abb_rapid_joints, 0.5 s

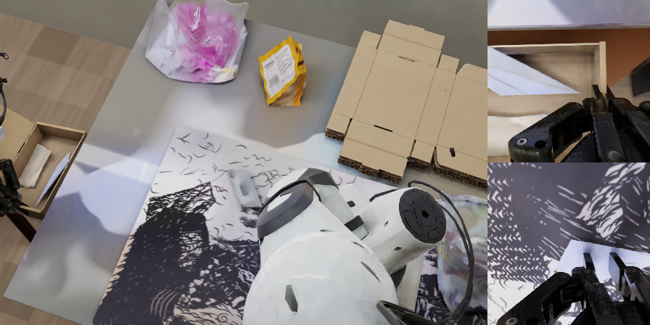R joints -89 -23 121 -150 78 148 -132, 363 -109 19, 0 26 -97, -100 -4 -1, 22. L joints -54 -77 115 -142 65 120 -90, 312 448 -31, 0 -55 -84, -100 0 0, 5. Camera 75 -74 960, 42 14 -90, 32 -95 0
T_ROB_R: MoveAbsJ [-89.4,-22.8,121.5,-150.2,78.1,147.7,-131.9], vmax, fine, tool0;
T_ROB_R: g_MoveTo 22.4;
T_ROB_L: MoveAbsJ [-53.9,-77.4,114.8,-141.9,65.1,119.7,-90.2], vmax, fine, tool0;
T_ROB_L: g_MoveTo 5.1;

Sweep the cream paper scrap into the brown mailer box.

T_ROB_R: MoveAbsJ [-86.8,-24.9,125.3,-147.2,79.8,148.1,-125.7], vmax, fine, tool0;
T_ROB_R: g_MoveTo 22.3;
T_ROB_L: g_MoveTo 0.0;
